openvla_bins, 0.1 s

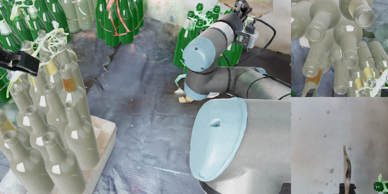R 317 -268 844, 61 -54 57, 0 73 69, 7. L -284 -60 595, 7 18 98, -99 -11 9, 87. Camera 850, 2 -64 -77

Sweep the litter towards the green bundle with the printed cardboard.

119 131 144 134 127 130 0 128 128 128 128 128 128 253
